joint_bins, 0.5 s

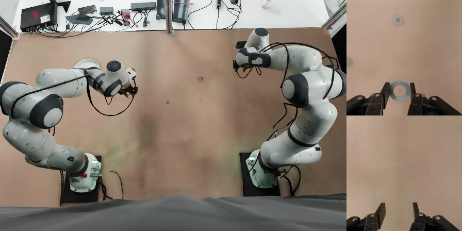R joints 0 21 8 -119 -3 140 8, 579 -450 103, -2 1 -100, 1 -100 -1, 48. L joints -10 11 -20 -140 9 152 -38, 425 271 86, 2 -1 -100, 0 -100 1, 36. Camera -143 -3 1309, 33 0 -95, -2 -100 -1

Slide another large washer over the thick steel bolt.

145 138 131 137 124 129 150 139 111 133 124 132 134 127 101 75
